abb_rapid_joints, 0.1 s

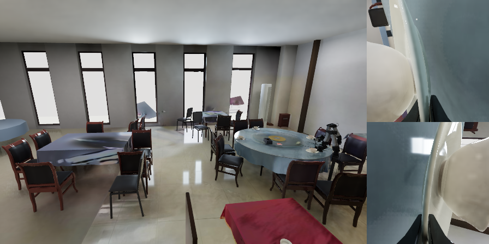R joints 35 121 33 41 60 -49, 359 -330 -16, 78 -52 -36, 31 -18 93, 6. L joints -46 116 37 -26 -65 -12, 254 358 -18, 58 71 -41, -30 -28 -91, 7. Camera 17 3953 1235, 67 -69 -25, -72 -70 0
T_ROB_R: MoveAbsJ [34.5,120.6,33.4,41.0,59.8,-49.2], vmax, fine, tool0;
T_ROB_R: g_MoveTo 6.1;
T_ROB_L: MoveAbsJ [-45.9,115.9,37.2,-25.5,-65.1,-12.2], vmax, fine, tool0;
T_ROB_L: g_MoveTo 7.3;

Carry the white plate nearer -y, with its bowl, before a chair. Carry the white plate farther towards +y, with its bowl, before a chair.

T_ROB_R: MoveAbsJ [25.2,120.7,33.0,45.0,59.9,-52.2], vmax, fine, tool0;
T_ROB_R: g_MoveTo 0.0;
T_ROB_L: MoveAbsJ [-40.5,113.2,32.3,-5.0,-70.1,4.6], vmax, fine, tool0;
T_ROB_L: g_MoveTo 0.0;
